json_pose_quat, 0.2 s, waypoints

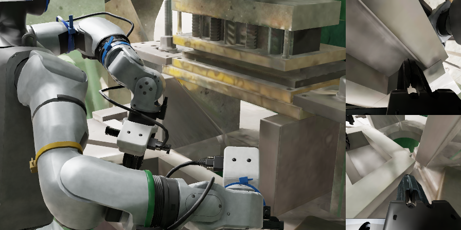R 214 -286 30, 60 60 -53, 71 -71 1, 0. L 157 -70 27, -27 1 -96, -69 70 20, 0. Camera -273 -755 421, 58 75 -32, 79 -61 0
{"right": {"position": [0.214, -0.286, 0.030], "rotation": [0.183, -0.807, -0.337, -0.450], "gripper": 0.000}, "left": {"position": [0.157, -0.070, 0.027], "rotation": [0.125, 0.385, -0.912, -0.057], "gripper": 0.000}}

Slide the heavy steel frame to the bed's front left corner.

{"right": {"position": [0.212, -0.259, 0.031], "rotation": [0.222, -0.781, -0.370, -0.451]}, "left": {"position": [0.158, -0.037, 0.022], "rotation": [0.118, 0.406, -0.900, -0.106]}}
